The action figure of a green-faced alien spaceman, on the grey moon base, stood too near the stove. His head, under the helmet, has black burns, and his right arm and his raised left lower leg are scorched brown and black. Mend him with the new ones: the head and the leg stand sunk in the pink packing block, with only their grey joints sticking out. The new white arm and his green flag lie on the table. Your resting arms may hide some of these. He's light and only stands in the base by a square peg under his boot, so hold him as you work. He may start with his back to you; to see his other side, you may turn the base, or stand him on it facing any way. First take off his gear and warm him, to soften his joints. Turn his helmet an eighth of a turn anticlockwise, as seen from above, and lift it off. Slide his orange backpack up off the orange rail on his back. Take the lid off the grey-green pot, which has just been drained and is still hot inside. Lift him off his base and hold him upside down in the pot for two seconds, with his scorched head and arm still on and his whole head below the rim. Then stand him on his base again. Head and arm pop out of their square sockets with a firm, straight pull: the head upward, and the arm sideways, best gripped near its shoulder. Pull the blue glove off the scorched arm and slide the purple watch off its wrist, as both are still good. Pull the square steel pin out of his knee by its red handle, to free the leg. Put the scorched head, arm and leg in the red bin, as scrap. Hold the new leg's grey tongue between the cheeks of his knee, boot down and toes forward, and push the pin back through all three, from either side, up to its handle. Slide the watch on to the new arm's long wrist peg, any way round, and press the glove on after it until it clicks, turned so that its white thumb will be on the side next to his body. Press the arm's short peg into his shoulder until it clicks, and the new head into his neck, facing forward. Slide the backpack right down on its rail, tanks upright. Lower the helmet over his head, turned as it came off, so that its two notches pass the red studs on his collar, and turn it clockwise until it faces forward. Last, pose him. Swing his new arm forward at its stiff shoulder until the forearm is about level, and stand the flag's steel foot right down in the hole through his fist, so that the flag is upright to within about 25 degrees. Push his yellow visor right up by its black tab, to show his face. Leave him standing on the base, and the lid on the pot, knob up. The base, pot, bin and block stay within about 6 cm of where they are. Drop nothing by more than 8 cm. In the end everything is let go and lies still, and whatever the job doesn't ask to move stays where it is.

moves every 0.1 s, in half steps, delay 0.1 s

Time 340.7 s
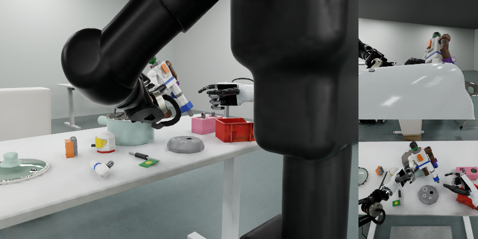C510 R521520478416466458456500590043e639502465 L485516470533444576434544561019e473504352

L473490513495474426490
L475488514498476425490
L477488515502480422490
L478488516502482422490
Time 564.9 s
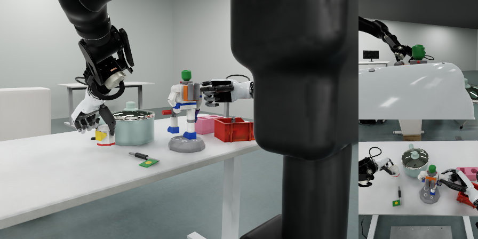C510 R516517477416466457454499589025e636503466 L443550463536576553418500557056e459466376

L497496501
L497496501
L497496501
L497496501
L497496501
L497496501
L499496502
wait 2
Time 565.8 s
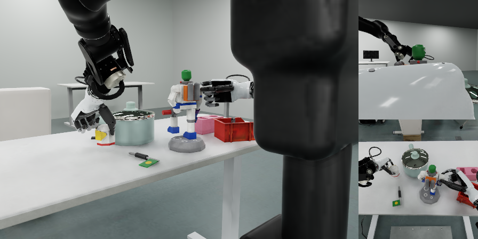C510 R516517477416466457454499589025e636503466 L443549463536576554418499557056e458466375

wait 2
L510480489
L522460480500504500490
L532440473500506500490
L537434472500506500490
L555416476502510501490
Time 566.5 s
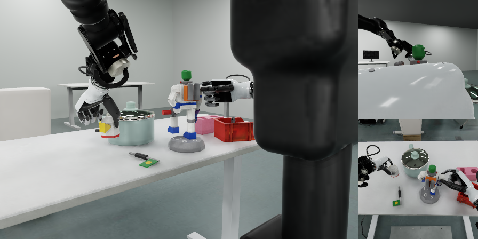C510 R516517477416466457454499589025e636503466 L449541459538576552419500559056e457459371

L570404477502514501490
L579396486502518501490e509416478
L581398490499518502490e516414486
L584398498501520503490
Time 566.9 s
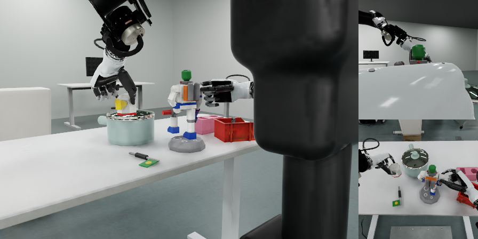C510 R516517477416466457454499589025e636503466 L463522455544576548425501567056e457445365

L589402503502520501490
L590406512502520501490
L592408518500522500490e535430516
L597416530500526500490e545426530
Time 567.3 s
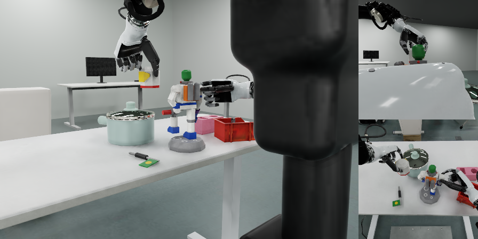C510 R516517477416466457454499589025e636503466 L481503456550576542435501576056e461434364

L597418538503526504490
L585440548501524503490
L577458555500522500490
L550486548500514500490e542472549
